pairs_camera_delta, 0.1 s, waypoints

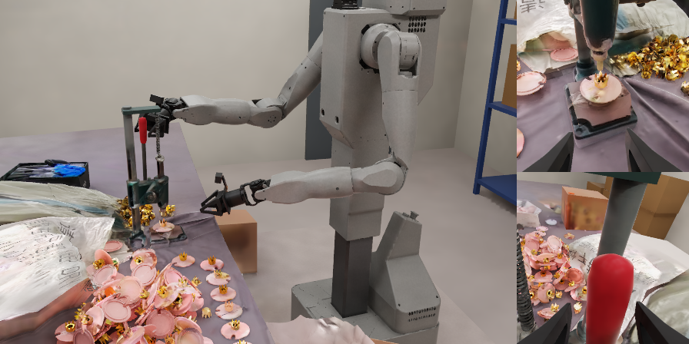R -396 -139 1874, -35 47 -81, -93 -29 23, 51. L -193 125 1925, -95 29 13, 2 -34 94, 40. Base. Camera 906, 0 -94 -34

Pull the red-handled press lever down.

R: position x=+0 y=+1 z=-2 rotation rx=+0.0 ry=-0.1 rz=+0.0 grip=+1 | L: position x=+7 y=-3 z=-5 rotation rx=+0.0 ry=+1.0 rz=+0.3 grip=+1 | base forward=+0 left=+0 turn_left=+0.0
